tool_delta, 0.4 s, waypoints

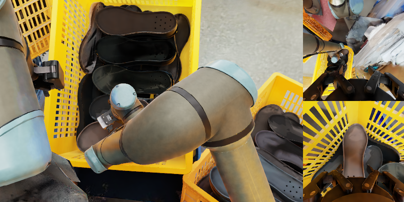R -109 1032 750, -11 91 40, -56 -39 74, 88. L -219 423 366, -22 88 41, -97 -15 -18, 88. Camera 1457, 0 78 63, 100 0 0

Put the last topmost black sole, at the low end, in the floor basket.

R500500530
